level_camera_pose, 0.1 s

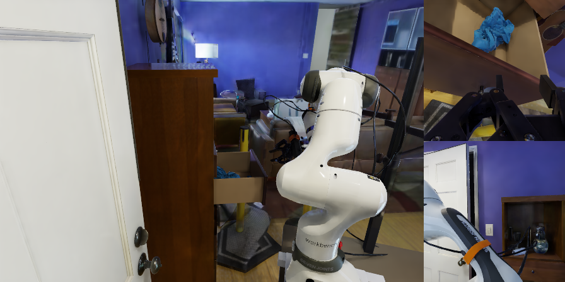R 324 568 1215, -79 48 38, -5 -67 74, 46. Camera 102, 0 37 93, 100 0 0
R581642554421548538495433574046

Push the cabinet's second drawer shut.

R580653556419544539495428570045
